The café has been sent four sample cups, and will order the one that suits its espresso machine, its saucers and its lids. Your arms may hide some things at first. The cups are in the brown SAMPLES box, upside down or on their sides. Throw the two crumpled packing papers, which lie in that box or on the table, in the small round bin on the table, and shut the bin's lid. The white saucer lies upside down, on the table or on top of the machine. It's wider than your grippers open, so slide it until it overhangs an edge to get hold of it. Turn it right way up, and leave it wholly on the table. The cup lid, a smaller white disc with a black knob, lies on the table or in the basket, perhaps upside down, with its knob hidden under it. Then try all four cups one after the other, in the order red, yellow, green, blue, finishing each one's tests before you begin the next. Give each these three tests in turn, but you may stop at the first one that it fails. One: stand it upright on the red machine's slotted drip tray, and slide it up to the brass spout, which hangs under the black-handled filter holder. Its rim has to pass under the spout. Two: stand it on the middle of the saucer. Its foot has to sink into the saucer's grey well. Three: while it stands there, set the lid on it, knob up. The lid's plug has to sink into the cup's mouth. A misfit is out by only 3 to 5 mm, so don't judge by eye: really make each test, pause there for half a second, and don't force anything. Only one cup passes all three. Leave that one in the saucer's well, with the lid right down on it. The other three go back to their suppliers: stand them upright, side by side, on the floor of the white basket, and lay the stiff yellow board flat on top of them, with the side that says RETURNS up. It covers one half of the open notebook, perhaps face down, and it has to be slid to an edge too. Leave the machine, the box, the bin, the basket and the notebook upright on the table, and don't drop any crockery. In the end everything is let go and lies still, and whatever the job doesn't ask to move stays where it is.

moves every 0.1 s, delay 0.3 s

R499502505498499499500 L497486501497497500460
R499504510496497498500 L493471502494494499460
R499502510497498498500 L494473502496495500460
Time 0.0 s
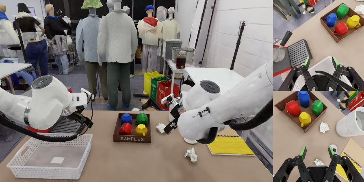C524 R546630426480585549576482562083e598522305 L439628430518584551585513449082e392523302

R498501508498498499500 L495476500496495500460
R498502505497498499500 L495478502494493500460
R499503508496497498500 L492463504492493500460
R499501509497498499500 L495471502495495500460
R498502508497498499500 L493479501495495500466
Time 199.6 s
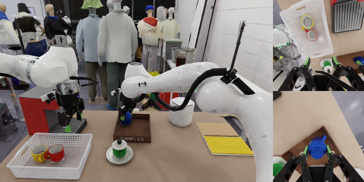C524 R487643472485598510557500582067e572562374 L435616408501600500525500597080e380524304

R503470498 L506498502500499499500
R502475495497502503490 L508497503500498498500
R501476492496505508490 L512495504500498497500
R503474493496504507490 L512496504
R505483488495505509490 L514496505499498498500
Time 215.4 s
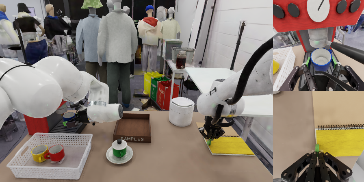C524 R597654429500600500600500496000e598525329 L404640458410535527529500596074e429544352

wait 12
R500502500
R500503500
R500503500
R500503500
R500503500
R500503500
R500503500
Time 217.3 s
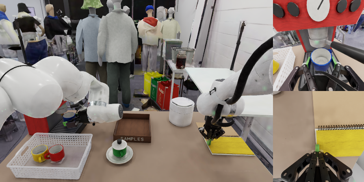C524 R597654429499600500600501496000e598525329 L404641459410535527529500596074e429545352

R500503500
R500503500
R500503500
R500503499
R500503499
R500503499
R500503499
R500503499
R494500500 L500500500500500500460
R488496500 L500500500500500500460
R487499500 L500500500500500500460
R493502500 L500500500500500500460
R499503499 L510499499500500500460
L520498497500500500460
R503499500 L532495495
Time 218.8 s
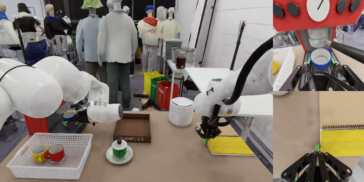C524 R593654429500600501600500496000e597525330 L404641459410535527529500596066e429545352

R507498500 L535493494
R509498499 L535493495
R507498499 L535495496
R505499499 L524497497
R509500499 L521502498
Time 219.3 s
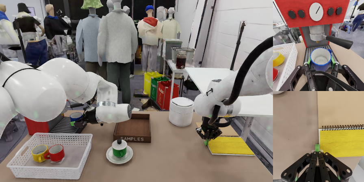C524 R595655429500600501600500496000e596525330 L417639456411535528529499596066e432546351

R513500499 L518507498
R513500498 L517506499
R510500498 L510508499
R507500498 L502509500
R509500498 L500511501
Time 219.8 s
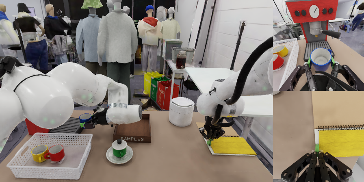C524 R598655429500600501600500496000e597525330 L430641455410535527529500596066e438550351

R509500498 L501510501
R507500498 L502505501
R507500498 L501504501
R508500498 L501504501
R510500498 L500505501
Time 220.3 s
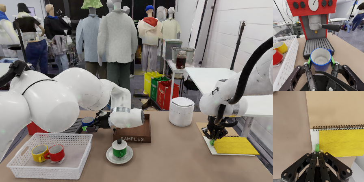C524 R602655429500600501600500496000e598525330 L431646455410535527529500596066e440554353

R510500498 L500505501
R507501498 L500503501
R504501498 L501500500501500500514
R502501498 L501499500501500500512
R502500499 L501498500500500500512
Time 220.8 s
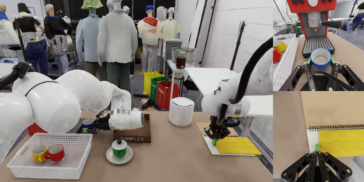C524 R605655429500600501600500496000e599525330 L431649455410535527529500596066e441555353

R502500499 L500498501500500500505
R502500499
hold
hold
hold
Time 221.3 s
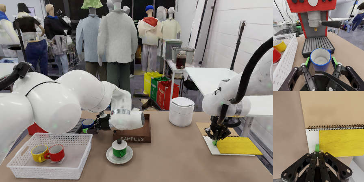C524 R605655429500600501600500496000e599525330 L432649455410535527529500596078e441555354

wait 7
L505487498
L510474497500501500500
L513468496497505495500
L512473496494509490500
L506484497492511486500
L505488498492512486500
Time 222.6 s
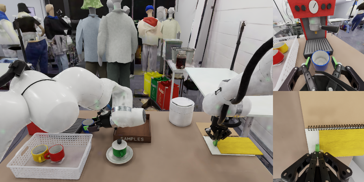C524 R605655429500600500600500496000e599525329 L433644454410535528529499596078e440553352

L507492498493512487500
L507492497493511487500
L507490497492511487500
L507489499492512487500
R500498500 L506491498492512488500
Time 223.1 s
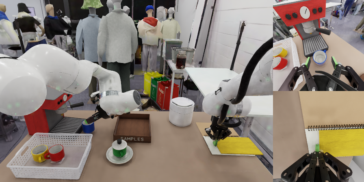C524 R605655429500600500600500496000e599525329 L439634453429559538549503587078e425537342

R499496500 L506494497492512489500
R499494500 L503497499491514492504
R499494500 L500499501491515494500
R500495500 L498503501491516496500
R500495500 L497504501491516498500
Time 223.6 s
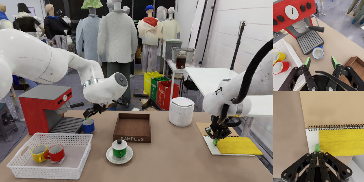C524 R605654429500600500600500496000e600524329 L443629452452578541568503573078e412529335

R499495500 L496504501491516498500
R499494500 L496503502491516498500
R500493499499500500534 L496502502491517498500
R502492499499500500534 L496503501491517498500
R502492500500500500531 L497504501491516498500
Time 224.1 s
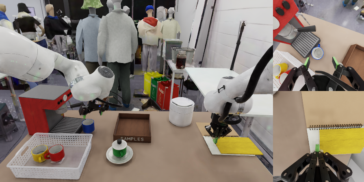C524 R605651429500600501600500496000e603524327 L442630452469587539586509550082e406527333

R503492500501500500522 L496504502491516498500
R502493499500500500513 L496503502490516498500
R502492499500500500505 L497503502490516498500
R502492500 L497503503491516499500
R502492500 L498503503491517499500
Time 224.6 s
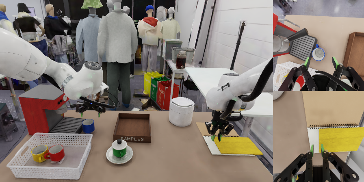C524 R605647429500600500600500496032e607524325 L439632453482593532597512520082e404527333

R502494499 L497503502490517498500
R502495500 L496503502490516498500
R502495500 L497503502491516498500
R502495500 L499503502491516498500
R502494499 L497503503490516498500
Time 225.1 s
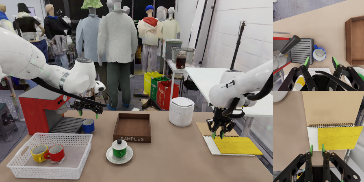C524 R606643429500600500600500496034e610524322 L437633453493598519599510488082e404528336

R502495499 L496503503490516499500
R502495500 L498503503492514499500
R502495500 L499502502494511499500
R501497500 L499500501496506499500
hold
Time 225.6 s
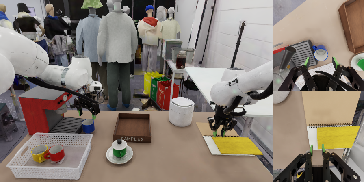C524 R607641429500600500600500496034e612524321 L435635454498600505592504461082e406530341

hold
hold
hold
hold
hold
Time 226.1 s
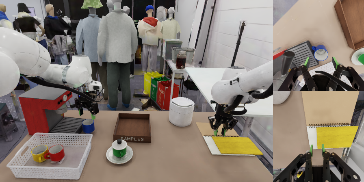C524 R608640429500600500600500496034e613524320 L435635454500600500588500452082e406531344

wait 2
R501499501500501500500e500500500
R503494503500504502500e503501499
R505487506500509505500e508501498
R507480508500514508500e515502496
R509474510500519510500e520504495
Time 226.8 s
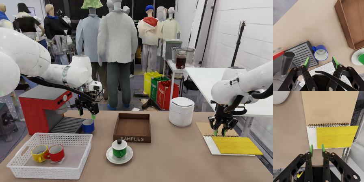C524 R608639429500600501600500495034e613524320 L435635454500600500588500452082e406531344

R512471510499522512500e524505495
R515469511497525515500e527507496
R517469510495527518500e531510498
R520469510493529520500e534512499
R523471508491530522500e536515501
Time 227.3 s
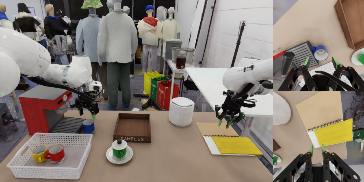C524 R614628434484599503591516462034e621526318 L435635454500600500588500452082e406531344

R526475507488530524500e537518504
R529480506484530526500e538522508
R531486506481529527500e539526512
R533492505478528528500e538530515
R535500503476526529500e536532517
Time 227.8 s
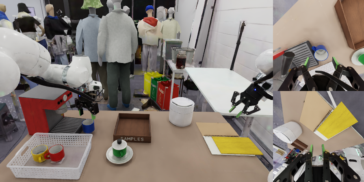C524 R626613438450586507546533417034e638533318 L435635454500600500588500452082e406531344

R536508502473523529500e533535521
R535515501471520527500e530538525
R533521501469517526500e526540527
R532527499468515524500e522541528
R531532497468513523500e518542529
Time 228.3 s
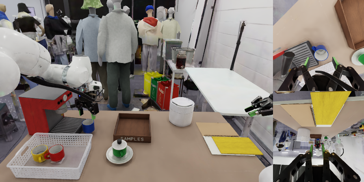C524 R644613438417554509488499401034e656549324 L435635454500600500588500452082e406531344

R527536496468510521500e514542529
R522537494468507519500e509542529
R519537493469505516500e505541529
R516536493470503513500e502539527
R512533491472501511500e500536524
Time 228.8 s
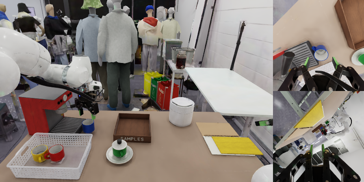C524 R659629436403521510478437425034e667569337 L435635454500600500588500452082e406531344

R508531491474499509500e498535523
R505529492476499507500e496532520
R503524492478498505500e495528518
R502519493481497504500e495524515
R500515494485497503500e495522513
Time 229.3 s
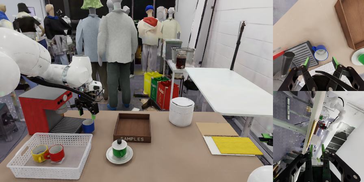C524 R665646431400505508493405469034e668588348 L435635454500600500588500452082e406531344

R499513496488497502500e495518510
R499509496491498501500e496512507
R499505498495499501500e498508504
R499503500e499504502
R499502500
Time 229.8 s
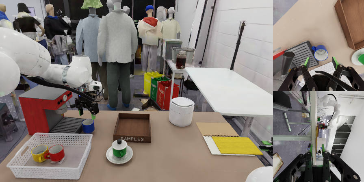C524 R666655428400500503500400497034e666598354 L435635454500600500588500452082e406531344

hold
hold
hold
hold
hold
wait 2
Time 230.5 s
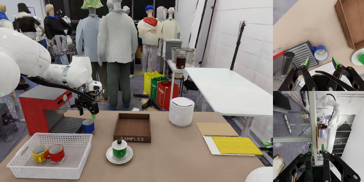C524 R666655427400500503500400500034e666599355 L435635454500600500588500452082e406532344

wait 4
L500510499
L500518497
L500522497
L501513499
L501507500
L501508500
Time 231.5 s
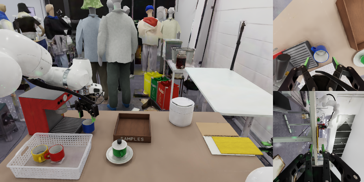C524 R666656427400500503500400500034e666599355 L435638453499600499587500452082e407532345

L501510500
L501510500
L500507500
L500507499
L501508500
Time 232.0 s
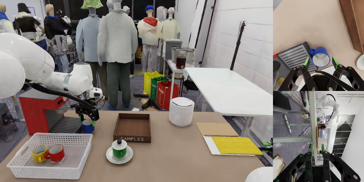C524 R666656427400500503500400500034e666599355 L435644453499600499588501452082e408533346

L501506500
L501503500501500499460
L500500500501500499460
L500499499500500499460
L500499499500500500460
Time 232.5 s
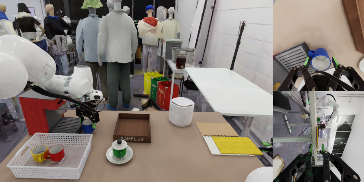C524 R666656427400500503500400500034e666599355 L435648453499600499588501452080e408534347

L501500499500500500460
L501500499500500500460
L500500499500500500460
hold
hold
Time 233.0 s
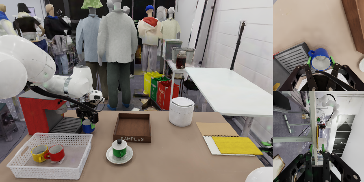C524 R666656427400500503500400500034e666599355 L435648453500600500588500452067e408533347

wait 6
L500485501
L500470500
L500473499
R499500500 L499474499
R497500500 L500476501
R496500501 L500463501
R497500501 L499470498
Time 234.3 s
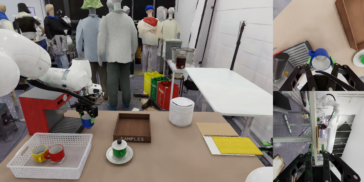C524 R666656427400500503500400500034e666599355 L435638453500600500588500452067e406531343

R497500501 L499477491499505500490
R496500500 L499478486500509500490
R496500501 L499471483500509500490
R495499501 L497480475500513501490
R494500501 L497497470499518501490
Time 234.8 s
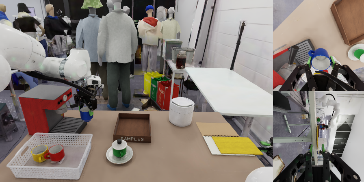C524 R664656427400499502501400500034e665598355 L435627452500600500586500450067e404529340

R493500500 L498505466500520500490
R493500501 L497499466501519500490
R494500500 L496497466501519500490
R495500500 L498500466500520500490
R495501500 L497501468500520500490
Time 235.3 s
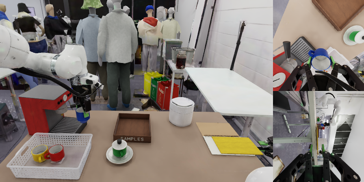C524 R661655428400499502501400500034e665594355 L434619437499600500567500426067e397525327

R495500500 L496500467500519501490
R494500500 L497498467500519500490
R494500500 L497499466500519500490
R494501500 L496499467500519500490
R494501500 L497500466500520501490
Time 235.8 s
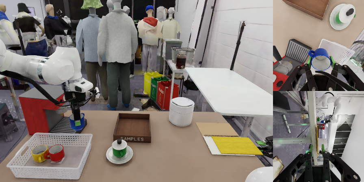C524 R659655428400499503501400500034e664592356 L433619420499600500536500407067e389523312

R494500500 L497510469500518500490
R495500500 L497520474501515500490
R497500500 L498519485501509500490
R497501500 L500522495501503500490
R497501500 L500526502
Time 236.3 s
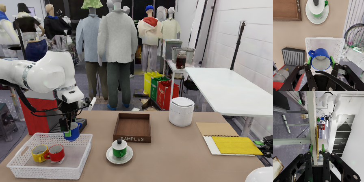C524 R656655428400499503501400500034e663589356 L431620404499600499505500400067e381524300

R497500500 L500534502
R497500500 L500526502
R497500500 L500516502
R497501500 L499513502
R497500500 L499515502
